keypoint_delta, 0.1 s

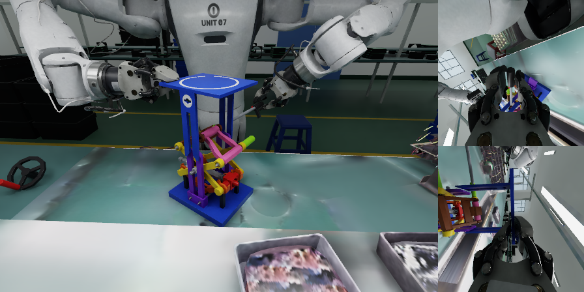R -90 95 449, 99 -1 -11, -1 -100 0, 6. L 130 202 629, -57 71 41, 57 71 -42, 16. Camera 394, 0 49 87, 100 0 0

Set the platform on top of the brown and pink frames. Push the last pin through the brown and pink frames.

R500507500500495500500508500 L500500500491488508509510494
